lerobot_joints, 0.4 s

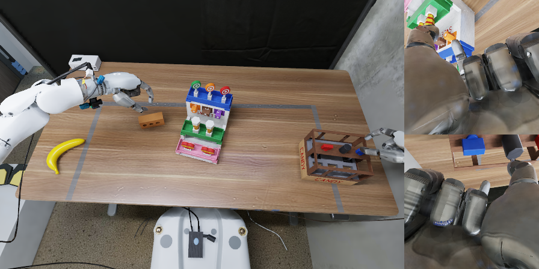R joints -82 -40 45 -108 -15 -4 42, 460 -538 210, 28 34 -90, -77 63 0, 36, tips -64 -142 230, -62 -187 231, -28 -145 132, -7 -147 129, 13 -153 122. L joints -3 68 67 -84 -5 -29 -25, 591 189 234, -11 -32 -94, 95 -33 1, 25, tips -66 150 217, -66 183 218, -33 152 123, -12 153 120, 8 159 113. Camera 157 1 848, 46 0 -89, 1 -100 0
{"right_j1.pos": -82.5, "right_j2.pos": -40.5, "right_j3.pos": 45.4, "right_j4.pos": -108.1, "right_j5.pos": -15.0, "right_j6.pos": -4.2, "right_j7.pos": 41.6, "right_grip.pos": 38, "right_thumb_x.pos": -64.1, "right_thumb_y.pos": -141.9, "right_thumb_z.pos": 230.2, "right_index_x.pos": -61.8, "right_index_y.pos": -187.3, "right_index_z.pos": 230.8, "right_middle_x.pos": -28.2, "right_middle_y.pos": -145.2, "right_middle_z.pos": 131.7, "right_ring_x.pos": -7.2, "right_ring_y.pos": -146.8, "right_ring_z.pos": 129.1, "right_little_x.pos": 12.6, "right_little_y.pos": -152.9, "right_little_z.pos": 122.1, "left_j1.pos": -3.4, "left_j2.pos": 68.0, "left_j3.pos": 66.9, "left_j4.pos": -83.8, "left_j5.pos": -5.4, "left_j6.pos": -28.7, "left_j7.pos": -24.6, "left_grip.pos": 26, "left_thumb_x.pos": -66.1, "left_thumb_y.pos": 150.1, "left_thumb_z.pos": 217.3, "left_index_x.pos": -66.1, "left_index_y.pos": 183.1, "left_index_z.pos": 218.0, "left_middle_x.pos": -32.6, "left_middle_y.pos": 151.8, "left_middle_z.pos": 122.5, "left_ring_x.pos": -11.6, "left_ring_y.pos": 153.2, "left_ring_z.pos": 120.2, "left_little_x.pos": 8.3, "left_little_y.pos": 159.5, "left_little_z.pos": 113.2}

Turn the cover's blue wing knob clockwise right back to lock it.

{"right_j1.pos": -77.8, "right_j2.pos": -44.6, "right_j3.pos": 44.4, "right_j4.pos": -85.9, "right_j5.pos": -9.0, "right_j6.pos": 17.8, "right_j7.pos": 42.3, "right_grip.pos": 28, "right_thumb_x.pos": -62.2, "right_thumb_y.pos": -145.4, "right_thumb_z.pos": 229.5, "right_index_x.pos": -60.1, "right_index_y.pos": -182.7, "right_index_z.pos": 229.9, "right_middle_x.pos": -28.2, "right_middle_y.pos": -145.2, "right_middle_z.pos": 131.8, "right_ring_x.pos": -7.2, "right_ring_y.pos": -146.8, "right_ring_z.pos": 129.1, "right_little_x.pos": 12.6, "right_little_y.pos": -152.9, "right_little_z.pos": 122.1, "left_j1.pos": -3.4, "left_j2.pos": 68.0, "left_j3.pos": 66.9, "left_j4.pos": -83.8, "left_j5.pos": -5.4, "left_j6.pos": -28.7, "left_j7.pos": -24.6, "left_grip.pos": 28, "left_thumb_x.pos": -65.7, "left_thumb_y.pos": 150.9, "left_thumb_z.pos": 217.1, "left_index_x.pos": -65.8, "left_index_y.pos": 182.2, "left_index_z.pos": 217.8, "left_middle_x.pos": -32.6, "left_middle_y.pos": 151.8, "left_middle_z.pos": 122.5, "left_ring_x.pos": -11.6, "left_ring_y.pos": 153.3, "left_ring_z.pos": 120.2, "left_little_x.pos": 8.3, "left_little_y.pos": 159.5, "left_little_z.pos": 113.2}
